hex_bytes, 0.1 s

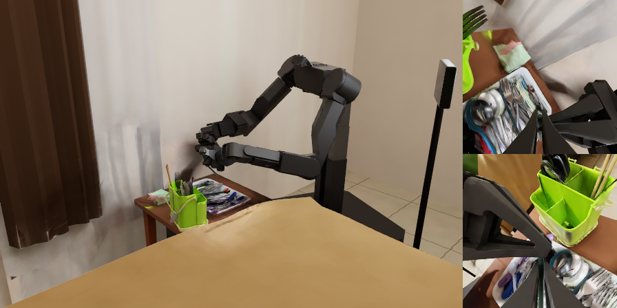R -105 677 1728, 0 60 -80, -94 28 21, 6. L -112 664 1702, -70 48 53, 5 -71 71, 5. Camera 868, 0 34 94, 100 0 0

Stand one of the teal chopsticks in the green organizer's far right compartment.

8087F48078137FC7EDD7B8007FC802800800800FFF
